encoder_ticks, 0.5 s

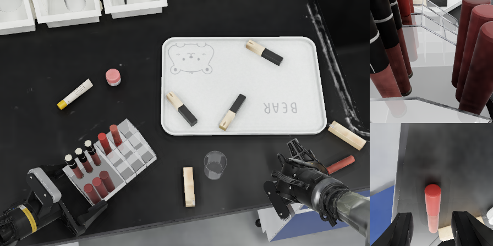R joints 23 93 -34 -45 46 -49, 247 -317 42, 24 -48 -85, 94 32 9, 33. L joints 10 118 -28 73 -63 -9, 312 167 27, 47 -78 -41, -85 -52 1, 93. Camera 0 8 968, 41 -7 -91, -17 -99 0
2305,3104,1661,1539,2568,1488,33,2163,3395,1724,2873,1334,1948,93

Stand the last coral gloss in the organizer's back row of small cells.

2311,3219,1627,1548,2563,1491,33,2163,3395,1724,2873,1334,1948,83
